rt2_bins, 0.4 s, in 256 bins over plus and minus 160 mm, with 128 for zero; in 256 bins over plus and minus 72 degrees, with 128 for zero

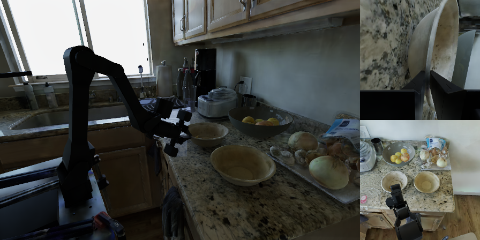R 433 50 68, 87 6 -50, 49 4 87, 4. Camera 30 -482 397, 52 78 -36, 82 -57 -3

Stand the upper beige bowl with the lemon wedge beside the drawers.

0 128 127 124 128 128 128 195
